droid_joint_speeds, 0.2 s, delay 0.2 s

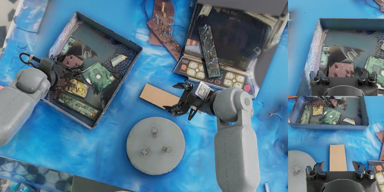R joints 123 -79 -156 84 -39 -20 -72, 446 -67 89, 19 54 -82, 94 -34 0, 76. L joints 34 -51 27 -57 -48 17 4, 556 283 13, 58 -22 -79, -35 -94 0, 78. Camera 115 -20 1451, 23 3 -97, 11 -99 0

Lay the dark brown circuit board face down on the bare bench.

[0.00, 0.00, 0.00, 0.00, 0.00, 0.00, 0.00, 0.14, 0.02, 0.01, 0.00, -0.01, 0.00, -0.07, -0.01, 0.58]
